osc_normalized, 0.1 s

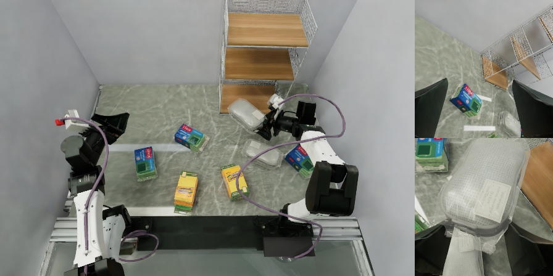R 373 -223 177, 52 77 -37, 83 -55 4, 66. L 295 295 311, 99 -15 -2, -8 -67 73, 85. Camera -170 0 974, 51 -1 -86, 0 -100 1

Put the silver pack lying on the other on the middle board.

[-0.020, 0.069, 0.109, 0.026, -0.040, -0.140, -0.04, 0.000, 0.000, 0.000, 0.000, 0.000, 0.000, -1.00]
